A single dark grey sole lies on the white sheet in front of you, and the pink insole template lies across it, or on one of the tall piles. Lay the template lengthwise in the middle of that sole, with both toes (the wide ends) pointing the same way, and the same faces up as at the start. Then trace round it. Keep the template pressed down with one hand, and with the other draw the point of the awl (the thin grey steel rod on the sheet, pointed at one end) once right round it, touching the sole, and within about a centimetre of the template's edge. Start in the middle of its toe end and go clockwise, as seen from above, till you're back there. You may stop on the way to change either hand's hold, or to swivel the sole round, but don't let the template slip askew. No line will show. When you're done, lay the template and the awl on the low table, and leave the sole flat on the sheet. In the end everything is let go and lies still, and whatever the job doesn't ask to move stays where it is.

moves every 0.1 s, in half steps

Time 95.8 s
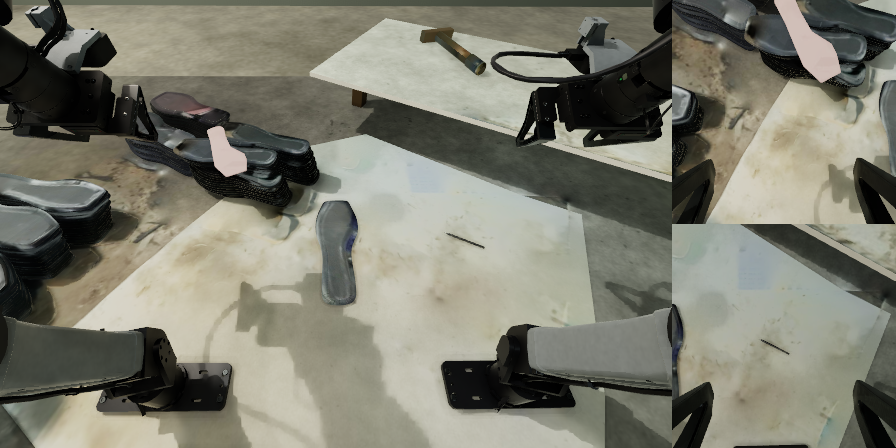C551 R579564341500589546600501500098 L418562340500587549600500500098

L502502514498494501500
L505506528497490499500
L507514563496480499486
L508512592496472501486
L510518618498468501486
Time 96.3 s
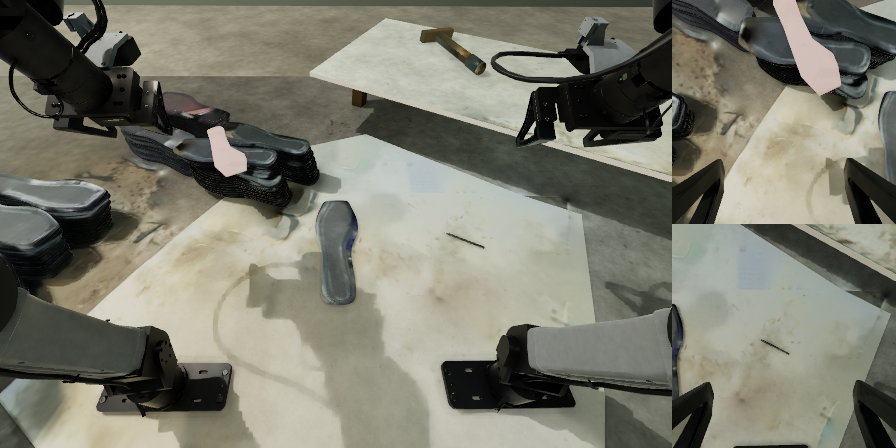C551 R579564341500589546600501500098 L421566351499590544600499505083

L508522630499466503492
L509528634499466503489
L509532634501466502493
L508540632501466502492
L509548627501466504494
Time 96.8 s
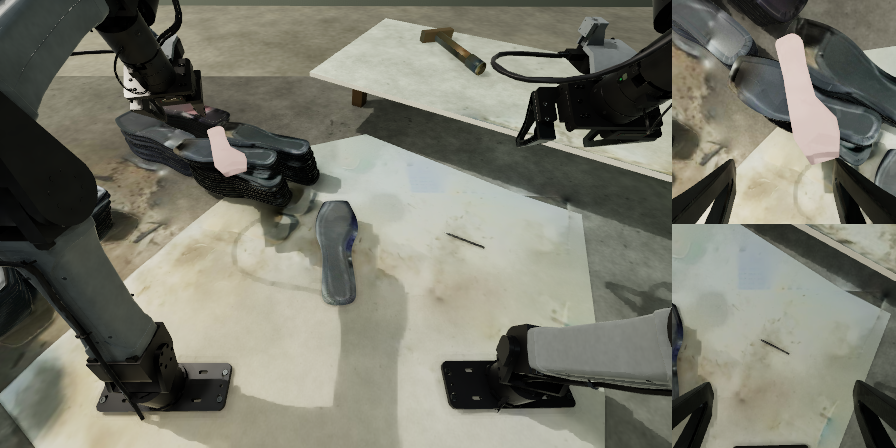C551 R579564341500589546600501500098 L425576379492592539597499523067

L508558611501468504500
L506566592501468502500
L501552563503472503500
L499536544503476503500
L499510523505484503500
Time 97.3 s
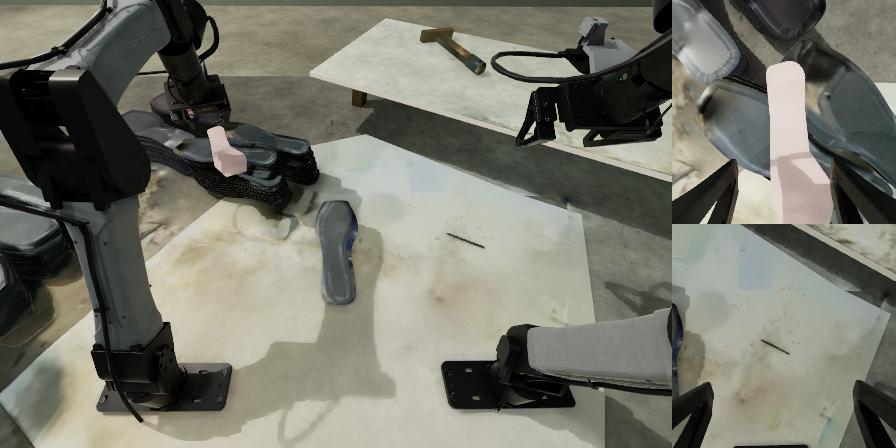C551 R579564341500589546600501500098 L426591393486593533593501537066

L499496515506490505500
L497490511506494505500
L499490511506496505500
L499490511506498505500
L499490511505498503500
L501490510505498503500
L501490510505498503500
L501492510505498503500
L501490510505498503500
L501490510505498503500
L501490510505498503500
L501490510505498503500
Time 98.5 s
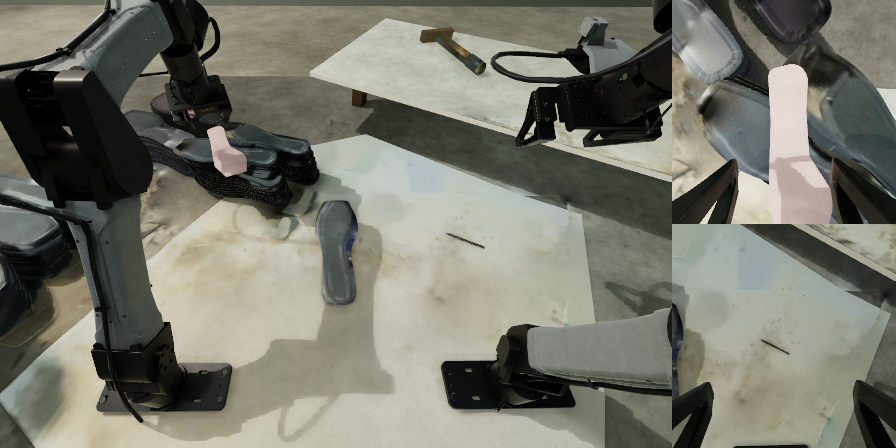C551 R579564341500589546600501500098 L426591394485593534592500540066

L501492510
L501494508
L499498504
L499500504
L499498504
L499500504
L499498504
L499500504
L499500504
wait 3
L499500498
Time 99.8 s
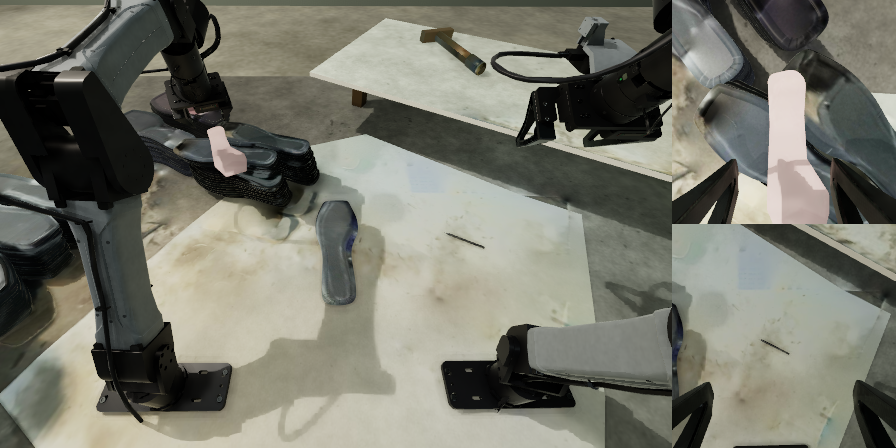C551 R579564341500589546600501500098 L426590395484592535591500541066

L499500492
L501520489501500502500
L500540485497498503500
L500542481
L501528485
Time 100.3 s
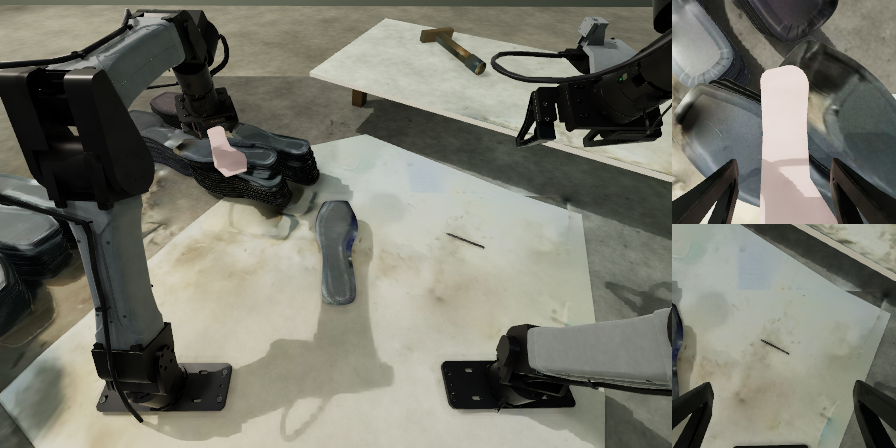C551 R579564341500589546600501500098 L426599396483592534591502541066

L500518485
L501512483
L500508481502500499500
L502508479500502500500
L502512474496502499500
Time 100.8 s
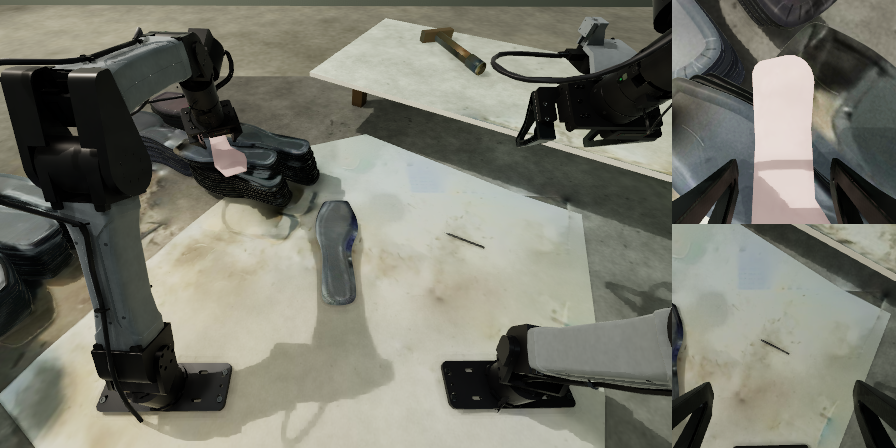C551 R579564341500589546600501500098 L426605396482592535591502541065

L504524472489502499500
L504526472487502498500
L504528472487502498500
L504528472487502498471
L504528472487502498471
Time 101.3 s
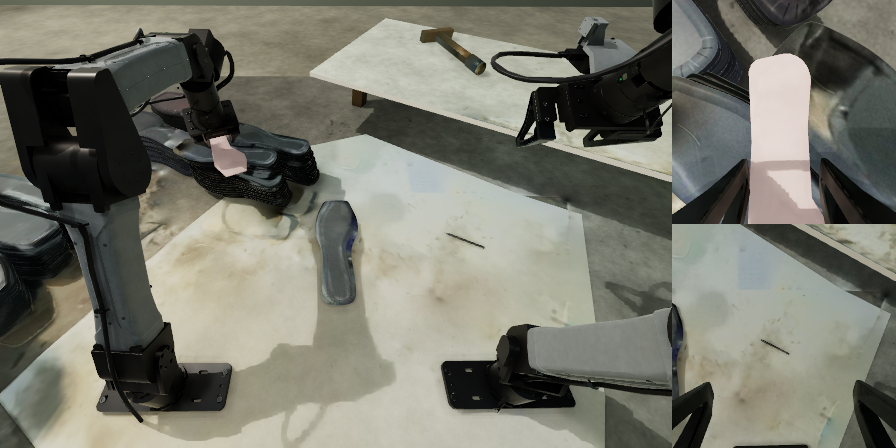C551 R579564341500589546600501500098 L427605396483592536591501541046

L499526471487502500486
L495526472487502500500
L496526474487500500500
L496524474487500500500
L497524476487502500506
L497524476487502500500
L497524476487502500500
L497524476487502500500
L497524476487500500500
L497524476489502499500
L497524476489502499500
L499524477489502499500
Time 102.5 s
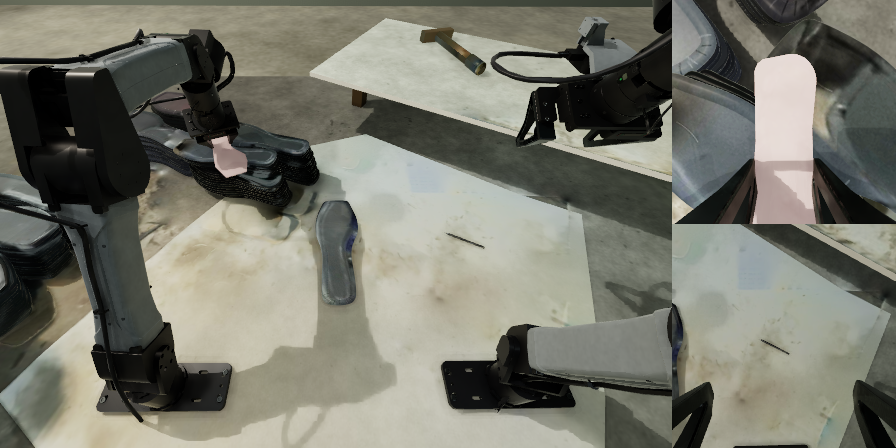C551 R579564341500589546600501500098 L427605396483592536591501541041

L500524479489502499500
L500524479489502499500
L499514484492502501500
L498506488494502500500
L497484497500502500500
L498462507509504501500
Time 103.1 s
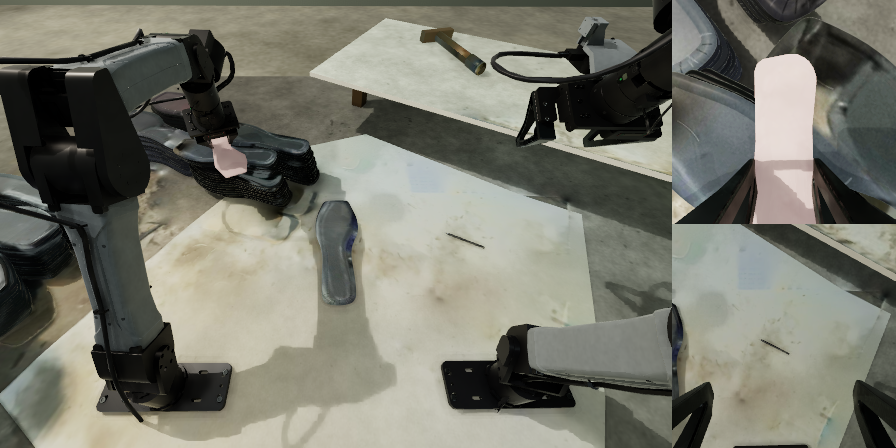C551 R579564341500589546600501500098 L427605395483592535591501541041

L506440506509516501500
L513416507509528503500
L531400492504558507500
L550394484502584508500
L571408461494608508500
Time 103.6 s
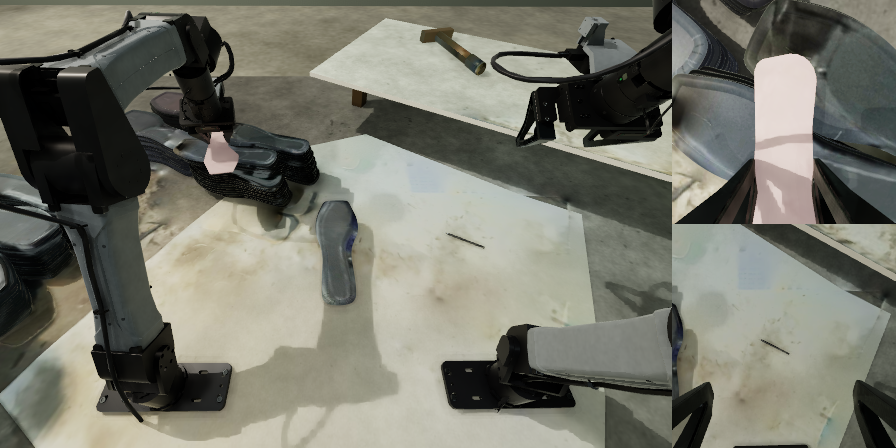C551 R579564341500589546600501500098 L430599390488595529599508515041

L587414449494624506500
L601424436494632502500
L609432428496634499500
L618440421500634494500
L624448415501634491500
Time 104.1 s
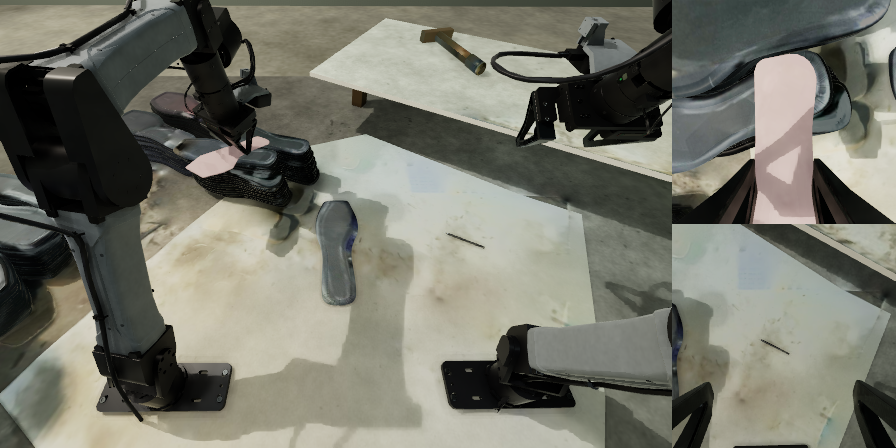C551 R579564341500589546600501500098 L449593375504599517579507439041

L627464405500632487500
L630478400499632484500
L630496400498632480500
L628508401497632476500
L622520402497632471500
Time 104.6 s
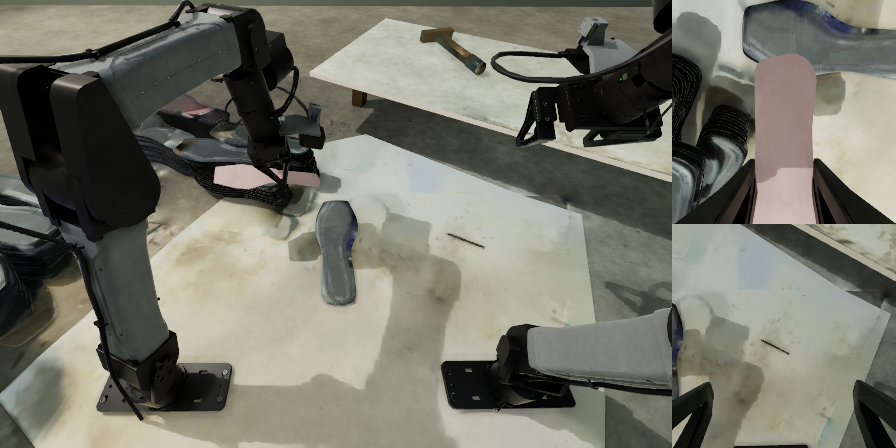C551 R579564341500589546600501500098 L474597356517599498509496400041

L621530405498632467500
L611540412498630461500
L604548423497626457500
L587574437494610462500
L574598447493594464500
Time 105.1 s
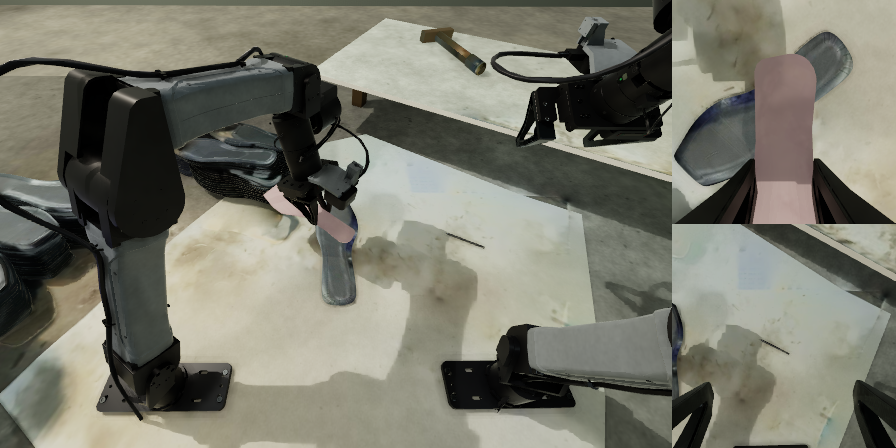C551 R579564341500589546600501500098 L493610339523595476436496423041

L553606462493562473500
L538602475494538481500
L525574486496518487500
L520552491494508489500
L515532493497504490500
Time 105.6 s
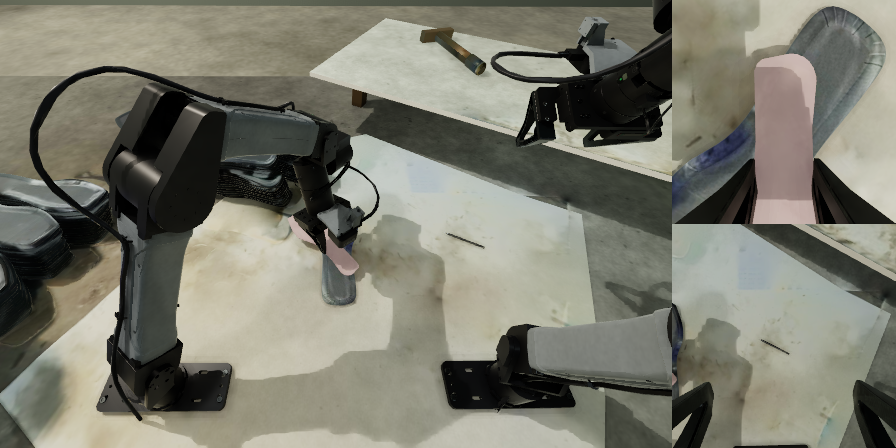C551 R579564341500589546600501500098 L497629336522593470422498438041

L513526494498504492500
L506524492497504497500
L502526493496502501500
L500524494
L498526492497502503500
L498526492
L498526492
L498524492
L498524492
L498526492
L498526492
L498524492
L498524492
L501520496496502501500
L503514497497502499500
L511498501501502496500
L519480507503502491500
L526470509504500486500
L533460511503500484500
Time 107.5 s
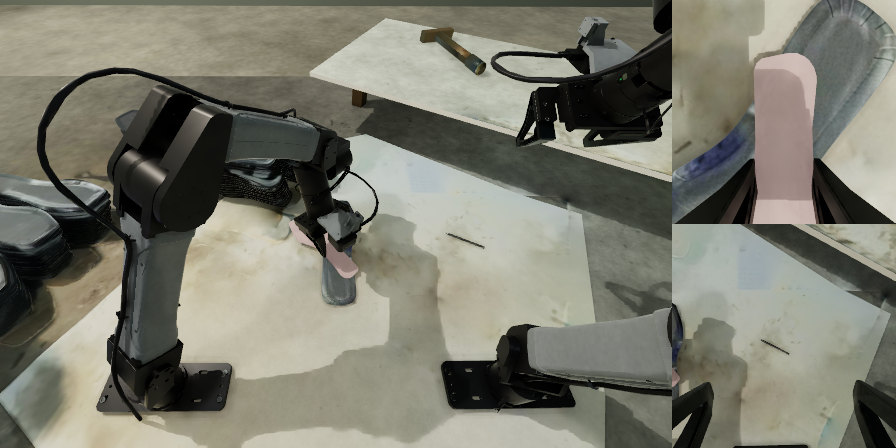C551 R579564341500589546600501500098 L497631336522593470422498438041

L540460508501498483500
L545464504499498484500
L546474498497498484500
L542484493493498485500
L534494494494498487500
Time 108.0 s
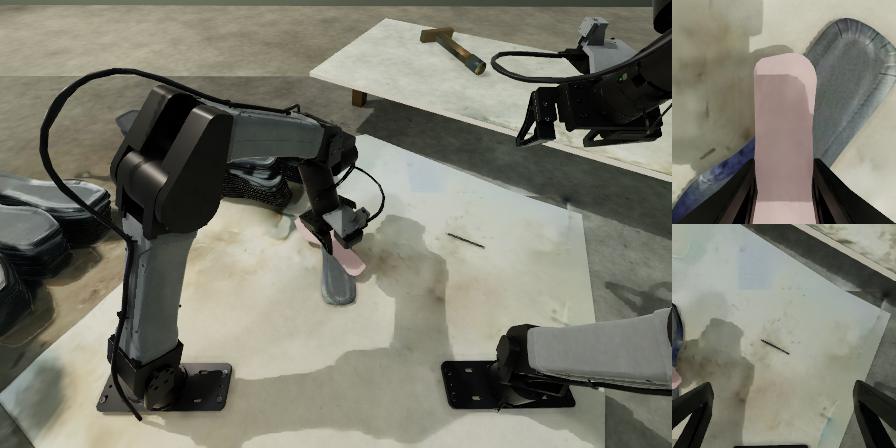C551 R579564341500589546600501500098 L500629336525592469421500438041

L525504494495498491500
L520508498496500493500
L516514497496500495500
L510518499497500497500
L508516498497500499500
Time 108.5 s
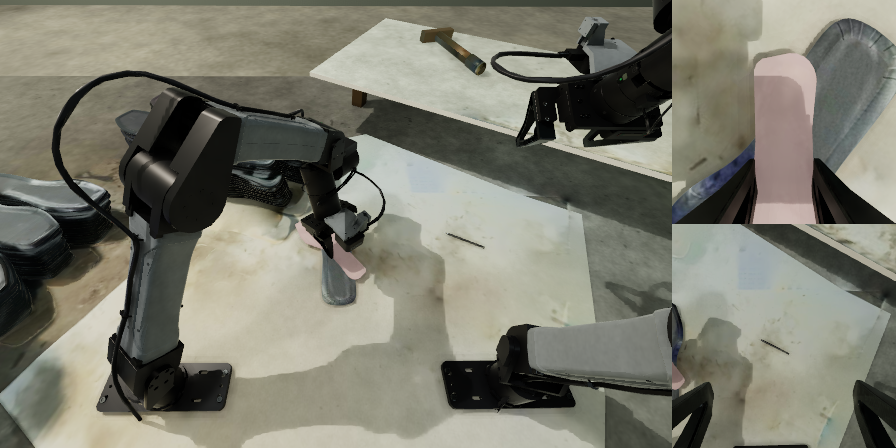C551 R579564341500589546600501500098 L500631335524591467421498438041

L505518496
L503520497
L503520497
L503518497
L503518497
L503518497
L503518497
L503518497
L503518497
L503518497
R500502500499506504500 L503518497498500501514
R498502501499512509500 L503518497
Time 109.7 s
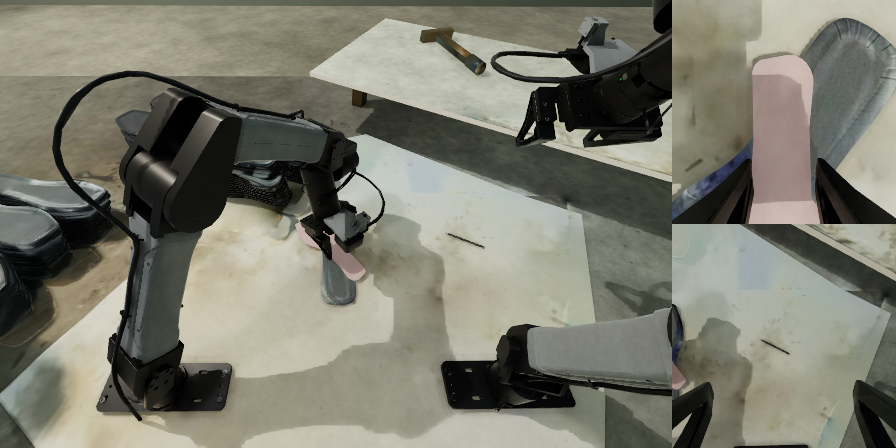C551 R579564341500589546600501499098 L500631334523591466421497438049

R496508501493526519489 L506518500497500499508
R494514502491538526489 L511518503
R493524504488550535486 L519504509503500491500
R489528506487558540491 L525490513507498487500
R487542504484562543487 L531468518508496485500
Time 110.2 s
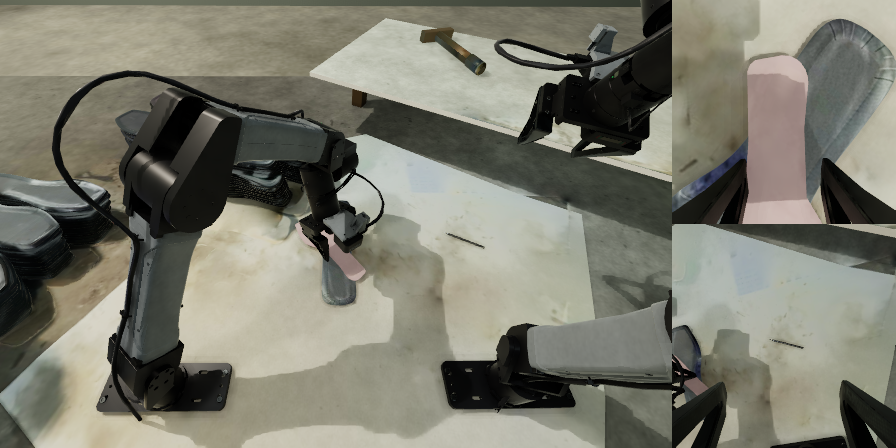C551 R578567341497591541595515473077 L499631334522591466422496438052

R485552507482564543490 L534446523510492484500
R482558510484566541486 L530436522506474494500
R481560512484568541491 L523430518503456503500
R480566510481568540487 L513438508496430520500
R478570511481568540491 L511442507493410530500
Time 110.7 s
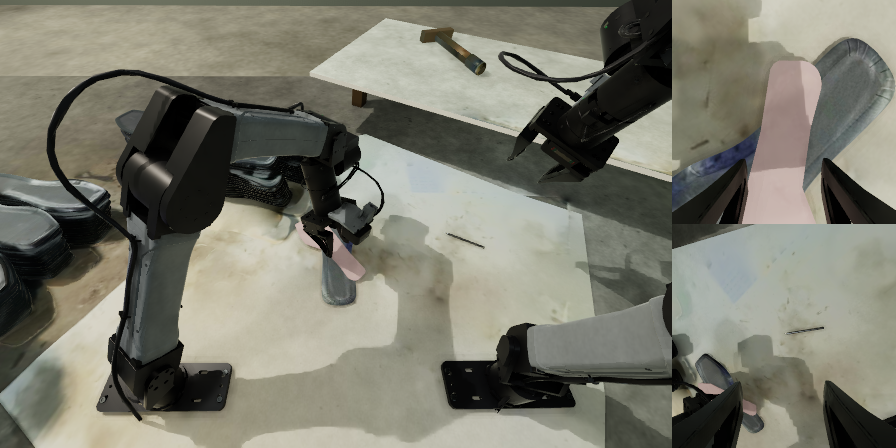C551 R577579342491594534571530436055 L500628335521593468438487423053

R476574512480568538487 L511450507493394538505
R474574510478568536490 L509454508494386540505
R472576511477566534486 L510450512498376540500
R474578510477566534491 L513444515504370539500
R473576508475568533489 L516440516507362536500
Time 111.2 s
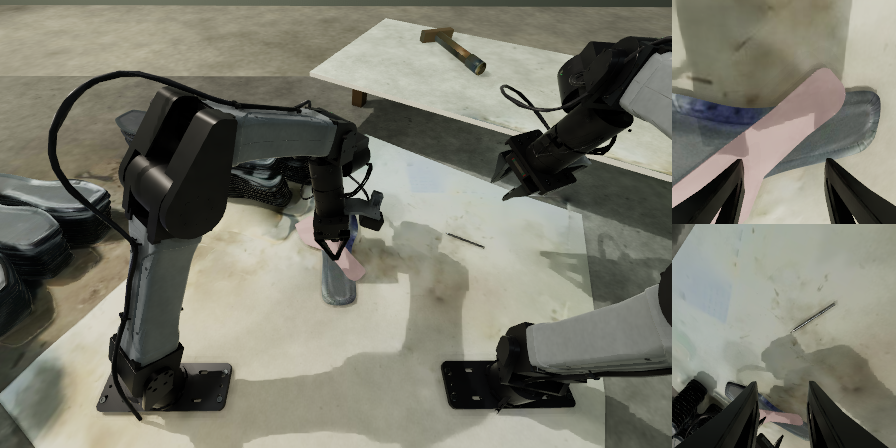C551 R574595345486595527532530410034 L499627334509596473508472404057

R475574506475568533492 L517436515511358534500
R475572506474568531500 L516438518512352532506
R476572503472568530500 L516442518513350529506
R476566503471568528500 L514446519516350524500
R478564503471568528500 L514448517517350522500
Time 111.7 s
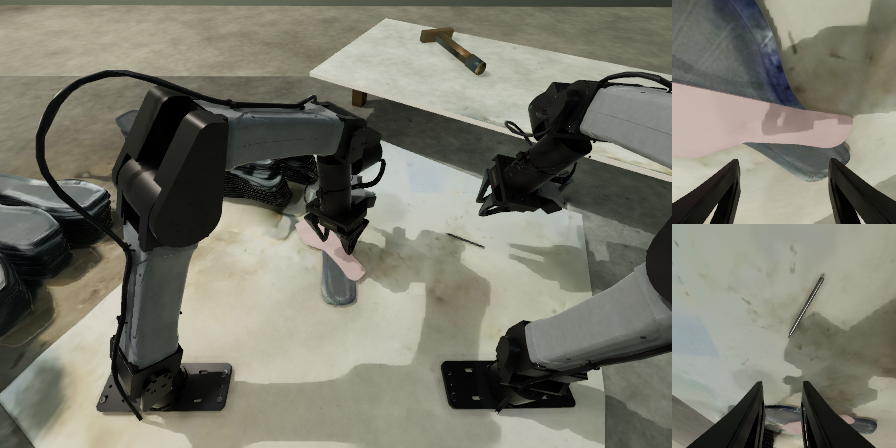C551 R572609346480596520487517402028 L499623334502598481584488447063

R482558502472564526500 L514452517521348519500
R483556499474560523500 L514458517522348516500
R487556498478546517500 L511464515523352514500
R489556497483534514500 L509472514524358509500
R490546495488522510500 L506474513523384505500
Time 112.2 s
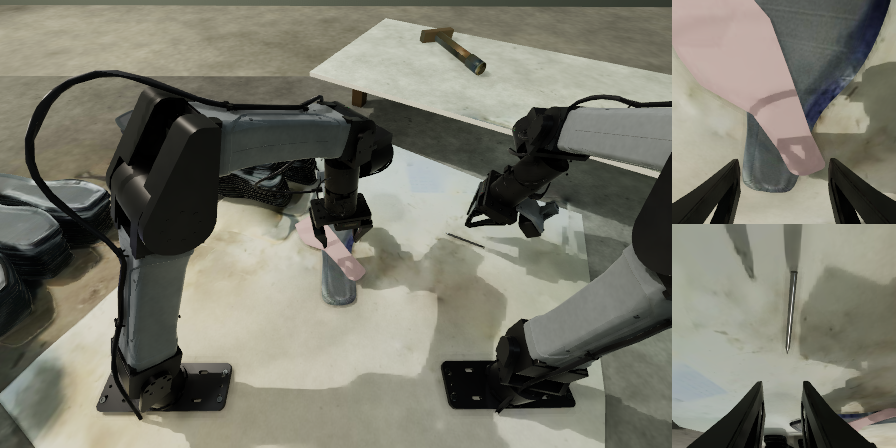C551 R570620347475596515457503410028 L499621335498600491595505530063

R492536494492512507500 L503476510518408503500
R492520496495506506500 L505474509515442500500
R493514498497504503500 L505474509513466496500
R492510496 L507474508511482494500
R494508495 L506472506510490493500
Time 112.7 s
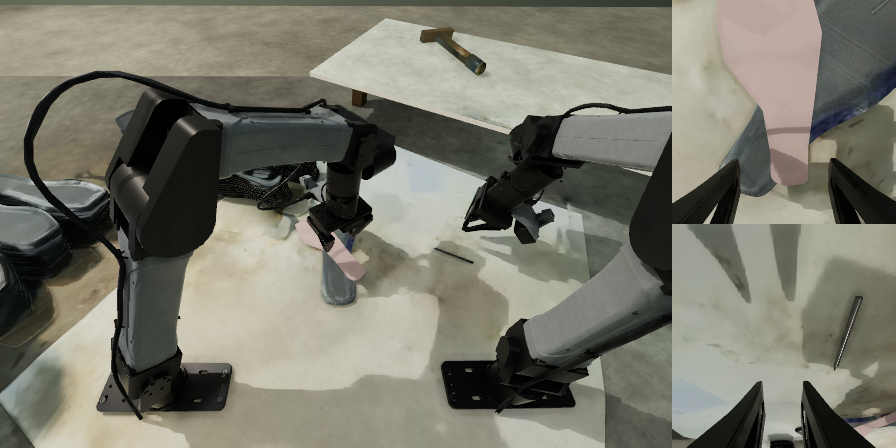C551 R570622347475596515453501412028 L499622335496600494582507557063

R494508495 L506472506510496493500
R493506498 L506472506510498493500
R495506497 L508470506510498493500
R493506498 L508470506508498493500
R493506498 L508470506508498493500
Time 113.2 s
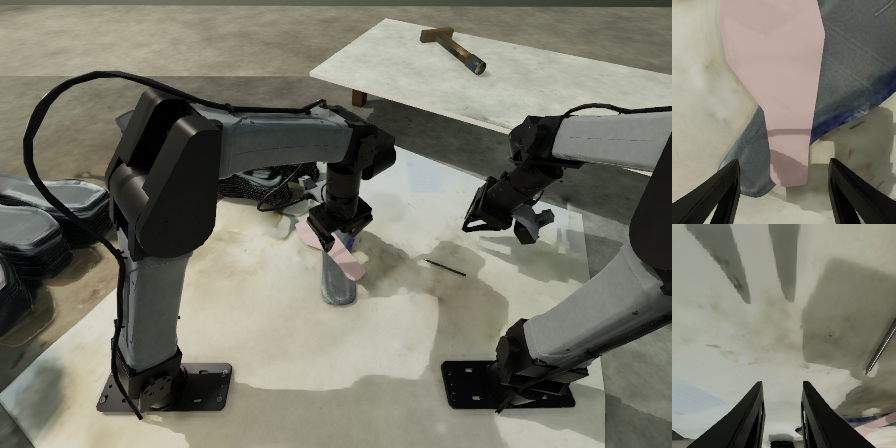C551 R570622347475596515453501412028 L498622335495600494581507558063

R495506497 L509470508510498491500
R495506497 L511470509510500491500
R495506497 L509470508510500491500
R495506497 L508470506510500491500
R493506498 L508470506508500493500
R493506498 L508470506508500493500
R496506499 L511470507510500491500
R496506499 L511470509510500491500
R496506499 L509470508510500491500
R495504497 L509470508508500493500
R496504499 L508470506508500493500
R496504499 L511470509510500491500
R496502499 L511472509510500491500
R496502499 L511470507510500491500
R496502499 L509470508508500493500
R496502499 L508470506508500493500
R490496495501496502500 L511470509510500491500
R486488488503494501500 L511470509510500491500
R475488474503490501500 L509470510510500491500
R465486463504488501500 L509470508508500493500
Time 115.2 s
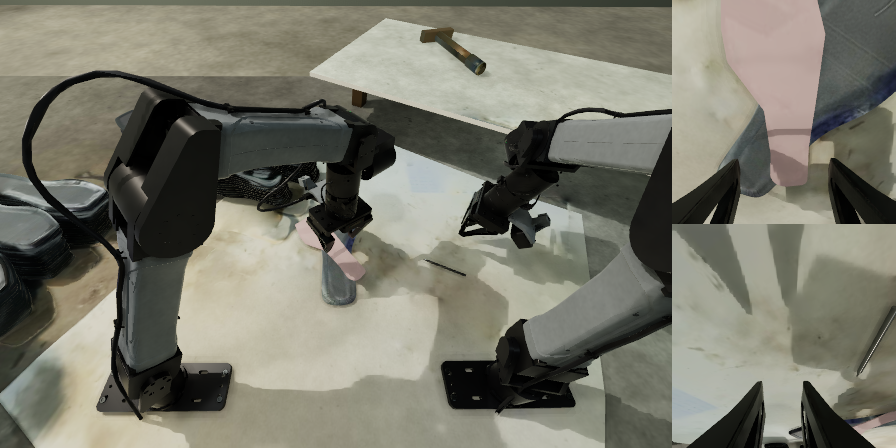C551 R568624344473596512455499411028 L498622335495600494581507558063

R459482456504486501500 L506474511510498493500
R458482453504486501500 L504476513510498491500
R458484454505486503500 L501484516512498490500
R459486450503488503500 L498490520513498489500
R462492453503488501500 L497498518512498490500
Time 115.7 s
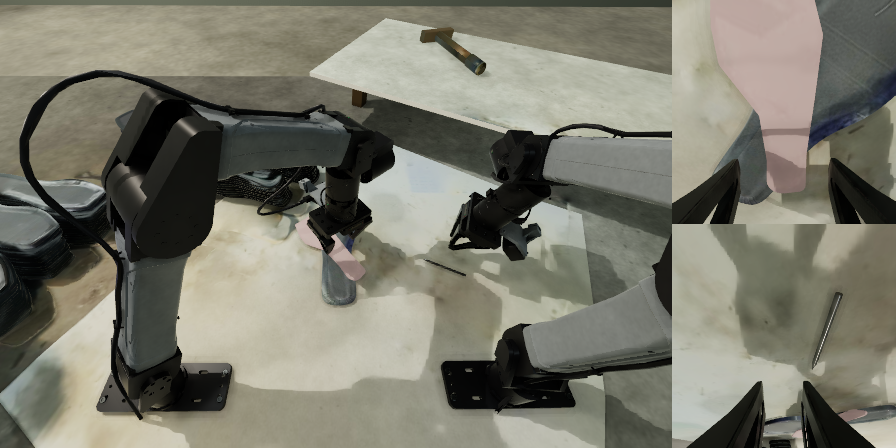C551 R559623335472595511464500407028 L499624335497600496581505559063

R465496456501490502500 L495502518512498490500
R475508468500492500500 L495508516510498493500
R485516480498496501500 L494510514508498493500
R492522488 L497508516507500496500
R497526497 L497506516505500496500
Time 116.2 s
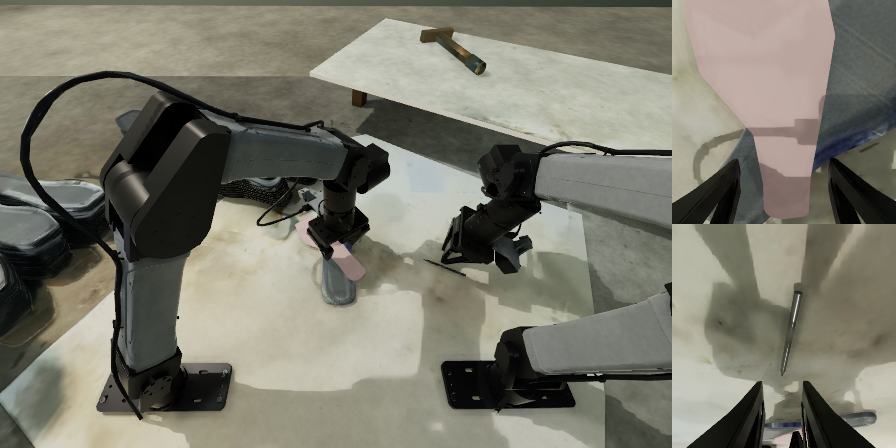C551 R555626329471595508468499405028 L499630336499600498581502559063

R497530497 L496508514
R499532496 L493514511502498499500
R498530494 L489516506501498502500
R500528494497500499500 L489518506499498503500
R503526489495500497500 L487518506
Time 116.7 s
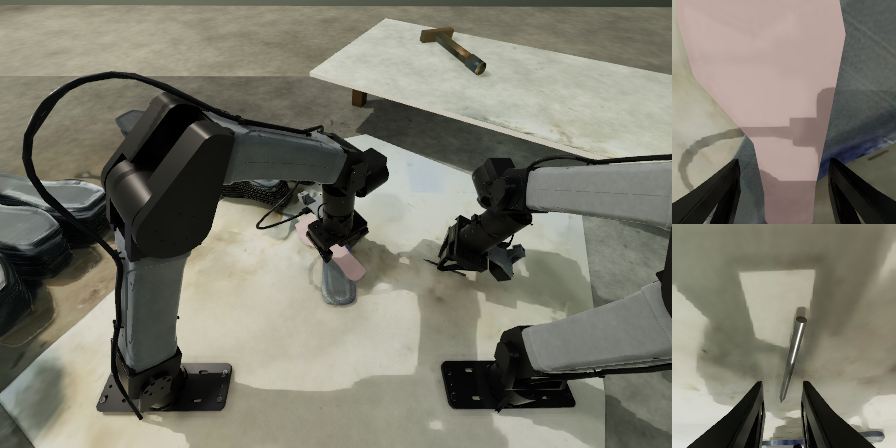C551 R555633328471595508468498405028 L498632335498600498581503559063

R506524486494500494500 L490516507499498503500
R508518487494500494500 L489516506499498503493
R510518484493500492500 L489516506499498503493
R508518485494500494472 L487516506499498503476
R510518484494500494472 L487516506499498504479
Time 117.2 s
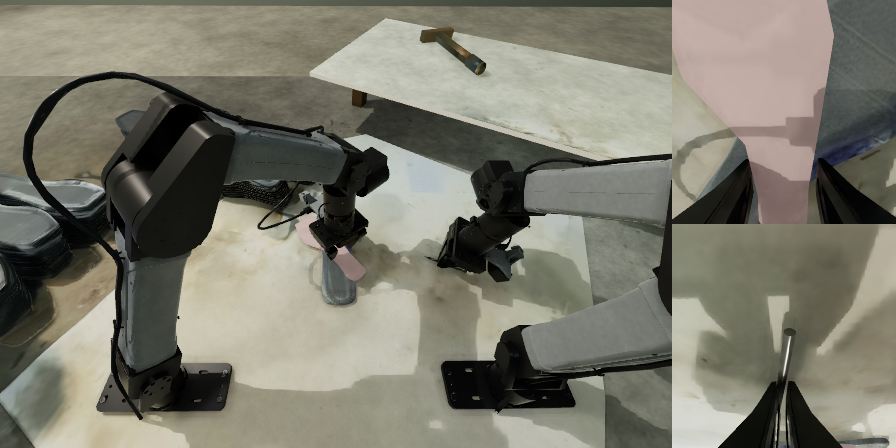C551 R555634329471595509468499405006 L499632336500600499581501559043

R508518479490498495492 L484516503497498505490
R507518477490498495500 L484516503497498505495
R508516479490498495500 L484516503497498505495
R508518479490500495500 L484516503497498505495
R508518479490500495497 L484516503497498505505
R508518479490500495497 L484516503497498505500
R508516479490498495497 L484516503497498505500
R508518479490498495497 L484514503
R508518479490500495497 L484514503497498505500
R508516479490500495497 L484514503497498505500
R507510487494500494497 L484514503
R506502494496500495497 L484514503497498505500
R508490506503498495497 L484514503497498505500
R508478518510496497497 L484514503497498505500
R505470509513488500497 L484514503497498505500
R503460501515480501497 L484514503497498505500
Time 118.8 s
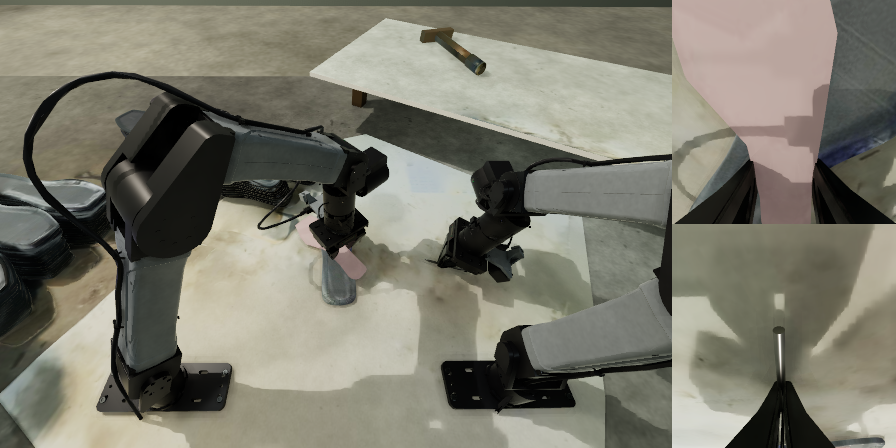C551 R555633328471595508471500404004 L499632336500600499581500559041

R495454491528460504497 L484514503497498505500
R490454482538446509497 L484514503497498505500
R485460478543436509497 L488512502
R478464478545430511497 L490508503499500503500
R471464495551424509497 L500494506501500497500
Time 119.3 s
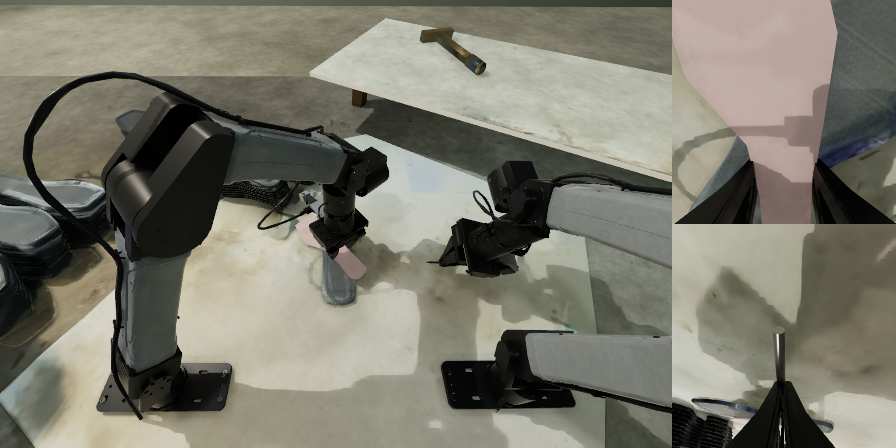C551 R553627325462591519502521402004 L499632336500600499581500559041

R468460506557420507497 L509478510504500492500
R462460520563418505497 L516458512505504490500
R460458534568418504497 L521438514508506485500
R458458541571418500497 L524426516510520484500
R455458544571418500497 L529414518511534482500
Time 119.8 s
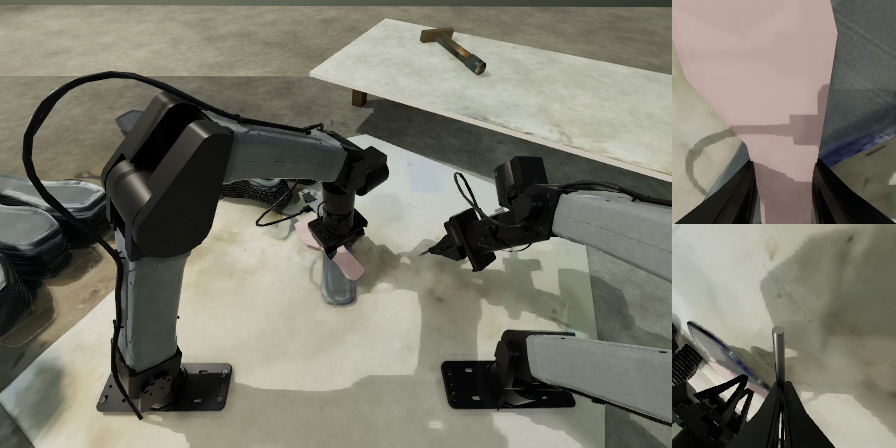C551 R547620331448580531543555428004 L498631335498600497584503555041

R450460547573420498497 L530412516513556481500
R447460552572420496497 L530414516513570481500
R447458557576424495497 L526432511512578484500
R447454563580426494497 L523448505510582486500
R448450567582428493497 L520468502507574487500
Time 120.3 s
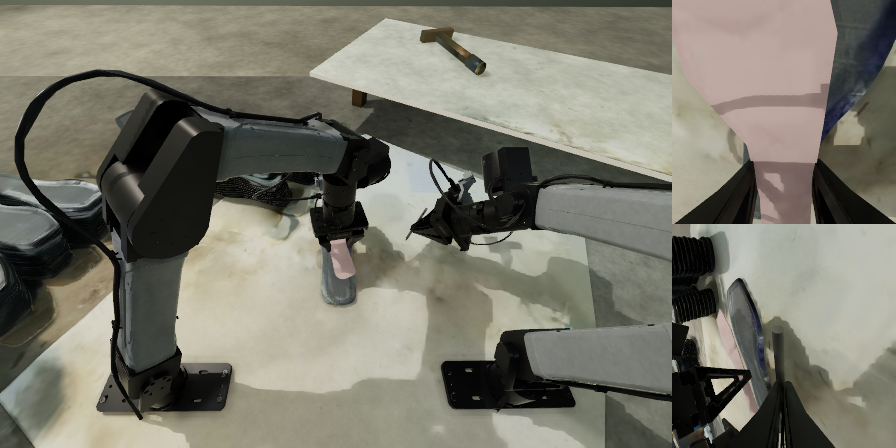C551 R538617342435567537566573484004 L499627336498600497598502517041

R449452564584428492497 L516484499505568490500
R452456561586430492497 L516496497503548491500
R453456557587432491497 L513506496503532491500
R456458552589436491497 L516506499503516491500
R458460547591436490497 L516504499501508491500
